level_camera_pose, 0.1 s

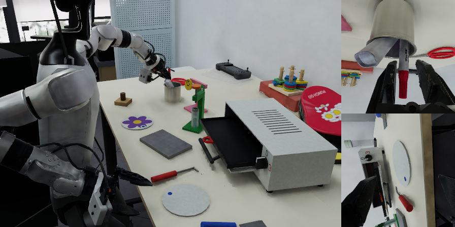R -66 478 571, 94 35 4, -35 94 -1, 82. L -15 412 1244, 52 76 38, -61 2 79, 26. Camera 510, 0 42 91, 100 0 0
R483620393594535504465594499082 L496603561552576538439502579026

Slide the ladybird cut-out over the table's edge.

R483620393594535505465594499083 L492601558552577538440502580028
